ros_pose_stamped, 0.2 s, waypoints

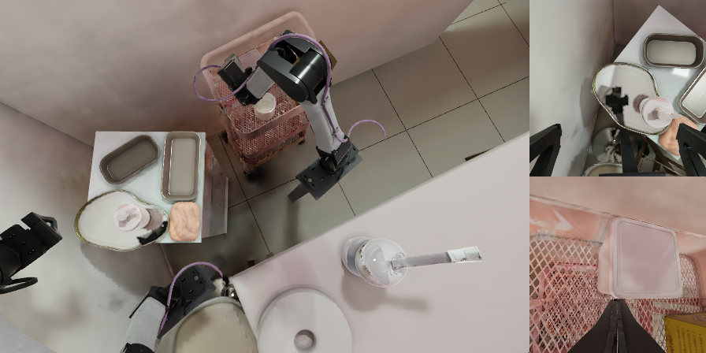R 435 -314 81, 56 -42 -71, -17 -90 40, 0. L 272 349 422, 45 -3 -89, -3 -100 1, 90. Camera 2 -3 969, 12 -14 -98, -65 -76 3
right_pose: {position: {x: 0.4348, y: -0.3145, z: 0.0814}, orientation: {x: 0.925, y: -0.017, z: 0.309, w: 0.222}}
right_gripper: {position: 0.0000}
left_pose: {position: {x: 0.2720, y: 0.3486, z: 0.4216}, orientation: {x: 0.973, y: -0.014, z: 0.232, w: 0.010}}
left_gripper: {position: 0.0896}

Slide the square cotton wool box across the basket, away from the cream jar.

right_pose: {position: {x: 0.4381, y: -0.3153, z: 0.0576}, orientation: {x: 0.918, y: -0.024, z: 0.320, w: 0.232}}
left_pose: {position: {x: 0.2719, y: 0.3486, z: 0.4217}, orientation: {x: 0.973, y: -0.014, z: 0.232, w: 0.010}}
